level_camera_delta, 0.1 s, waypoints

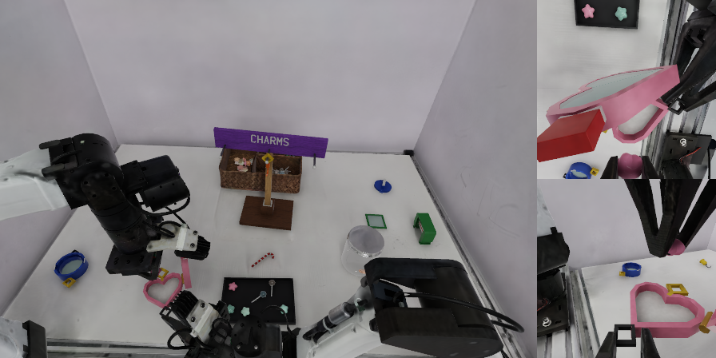R -163 550 243, -90 4 44, 43 -4 90, 16. L -197 485 298, 6 100 3, 6 2 -100, 16. Camera 691, 1 67 75, 100 -2 0

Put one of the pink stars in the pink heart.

R500500499500500499488 L510501488498507502496
